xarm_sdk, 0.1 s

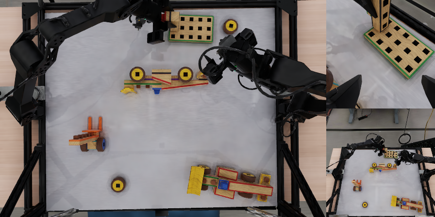R 185 -175 125, 50 45 -74, 69 -72 3, 65. L 296 -49 77, -3 -71 -70, -100 5 0, 31. Camera 0 -11 858, 0 0 -100, -1 -100 0
right.set_servo_cartesian([185.4, -174.6, 125.4, 177.9, -42.5, 45.0])
right.set_gripper_position(697)
left.set_servo_cartesian([296.3, -49.5, 76.8, -179.8, -45.6, -92.8])
left.set_gripper_position(333)

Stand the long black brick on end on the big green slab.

right.set_servo_cartesian([185.5, -174.6, 125.3, 177.9, -42.6, 45.0])
right.set_gripper_position(703)
left.set_servo_cartesian([295.6, -47.7, 67.2, -179.8, -46.2, -92.9])
left.set_gripper_position(0)
